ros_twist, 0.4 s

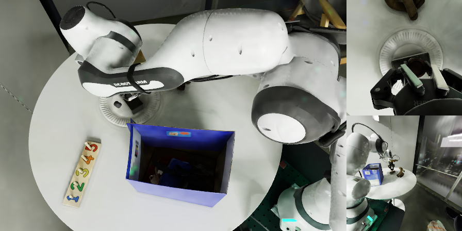R 659 195 82, -7 -21 -98, -95 32 0, 50. Camera 210 384 805, 34 -30 -89, -66 -76 1

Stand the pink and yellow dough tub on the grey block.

twist: {linear: {x: 0.001, y: 0.001, z: 0.001}, angular: {x: 0.00, y: 0.00, z: 0.00}}
gripper: {position: 0.010}
